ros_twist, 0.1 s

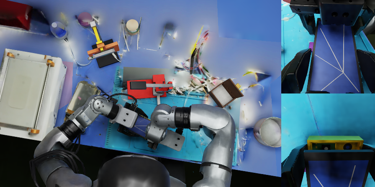R 140 -52 17, -6 -9 -99, -92 40 2, 68. L 164 3 48, -36 -79 -50, -92 40 3, 63. Camera 159 8 873, 14 0 -99, 4 -100 1

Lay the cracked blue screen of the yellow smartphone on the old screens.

right_twist: {linear: {x: 0.000, y: 0.000, z: 0.000}, angular: {x: 0.00, y: 0.00, z: 0.00}}
right_gripper: {position: 0.052}
left_twist: {linear: {x: 0.004, y: 0.014, z: -0.001}, angular: {x: 0.00, y: 0.00, z: 0.00}}
left_gripper: {position: 0.047}
